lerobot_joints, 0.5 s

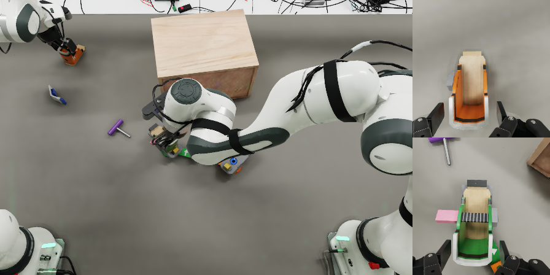R joints 35 33 28 -105 -23 144 32, 334 84 105, 8 18 -98, 70 -71 -8, 70. L joints 12 45 -14 -87 9 138 18, 746 523 64, 13 -5 -99, -38 -93 0, 74. Camera -60 -3 1028, 40 -3 -92, -3 -100 2
{"right_j1.pos": 34.5, "right_j2.pos": 33.0, "right_j3.pos": 28.0, "right_j4.pos": -105.1, "right_j5.pos": -23.1, "right_j6.pos": 144.2, "right_j7.pos": 31.9, "right_grip.pos": 78, "left_j1.pos": 12.4, "left_j2.pos": 44.9, "left_j3.pos": -13.9, "left_j4.pos": -86.8, "left_j5.pos": 9.2, "left_j6.pos": 137.7, "left_j7.pos": 18.3, "left_grip.pos": 83}

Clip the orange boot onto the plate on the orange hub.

{"right_j1.pos": 32.5, "right_j2.pos": 29.0, "right_j3.pos": 30.2, "right_j4.pos": -106.2, "right_j5.pos": -20.6, "right_j6.pos": 141.5, "right_j7.pos": 30.4, "right_grip.pos": 78, "left_j1.pos": 12.3, "left_j2.pos": 44.9, "left_j3.pos": -13.9, "left_j4.pos": -86.7, "left_j5.pos": 9.2, "left_j6.pos": 137.7, "left_j7.pos": 18.3, "left_grip.pos": 36}
